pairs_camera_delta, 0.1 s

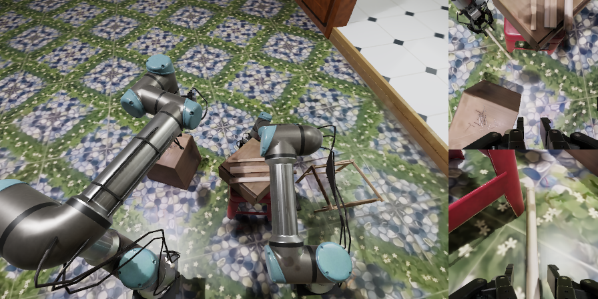R 120 57 1496, -37 78 50, -68 -59 43, 45. L -178 -72 943, 3 57 82, 3 82 -57, 24. Camera 1312, -2 -57 -82

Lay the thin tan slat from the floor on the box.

R: position x=-2 y=+2 z=+5 rotation rx=+0.0 ry=-0.1 rz=+0.1 grip=-1 | L: position x=+0 y=+0 z=+0 rotation rx=+0.1 ry=+0.0 rz=-0.1 grip=+1
